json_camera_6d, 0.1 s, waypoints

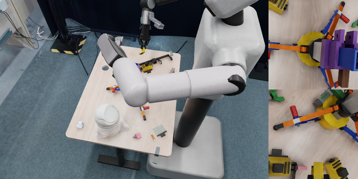R 57 -266 1338, -10 95 29, -81 9 -57, 14. L -55 -50 1116, 21 51 83, 97 -3 -23, 22. Camera 1121, 0 -60 -80
{"right": {"position": [0.057, -0.266, 1.338], "rotation": [0.573, 0.289, -0.767, -0.814, 0.088, -0.575], "gripper": 0.014}, "left": {"position": [-0.055, -0.050, 1.116], "rotation": [0.096, -0.858, 0.505, 0.973, -0.026, -0.228], "gripper": 0.022}}

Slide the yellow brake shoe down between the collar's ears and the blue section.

{"right": {"position": [0.054, -0.258, 1.312], "rotation": [0.514, 0.254, -0.819, -0.853, 0.047, -0.520], "gripper": 0.000}, "left": {"position": [-0.055, -0.050, 1.116], "rotation": [0.095, -0.859, 0.503, 0.973, -0.026, -0.229], "gripper": 0.011}}
